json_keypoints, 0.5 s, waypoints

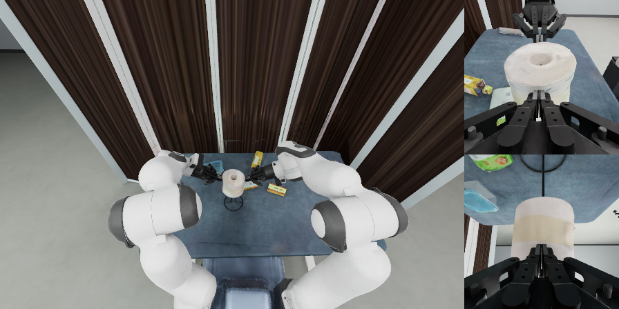R 475 10 254, -2 87 -50, -100 -2 1, 1. L 471 161 256, 2 -86 -51, -100 -2 1, 1. Camera -128 72 1120, 67 2 -75, 4 -100 0
{"right": {"points": [477.8, -93.7, 313.6, 485.6, 10.4, 253.5, 464.1, 9.9, 253.7]}, "left": {"points": [469.0, 264.1, 317.3, 460.2, 160.4, 256.5, 481.4, 160.9, 256.4]}}

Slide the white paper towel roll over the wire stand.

{"right": {"points": [474.5, -83.6, 240.2, 482.2, 20.6, 180.2, 462.2, 20.1, 180.3]}, "left": {"points": [466.4, 249.7, 241.7, 458.4, 145.7, 181.5, 478.4, 146.2, 181.4]}}
